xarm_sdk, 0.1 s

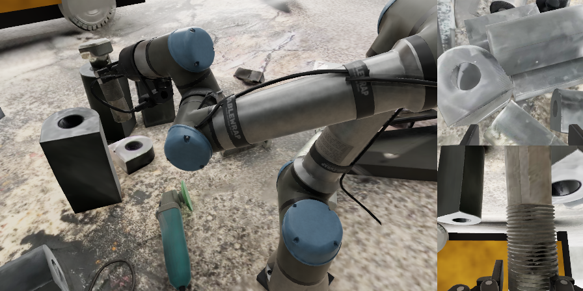R 542 -263 424, 90 19 -39, -21 98 0, 41. L 368 455 415, 44 0 -90, 2 -100 1, 88. Camera -113 -16 713, 57 -54 -63, -69 -72 0
right.set_servo_cartesian([542.5, -262.9, 423.9, 179.4, 66.8, -168.5])
right.set_gripper_position(394)
left.set_servo_cartesian([368.5, 454.9, 414.9, 179.3, -26.2, 1.4])
left.set_gripper_position(850)

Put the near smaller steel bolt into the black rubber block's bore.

right.set_servo_cartesian([552.2, -252.0, 433.2, 179.7, 69.4, -164.9])
right.set_gripper_position(13)
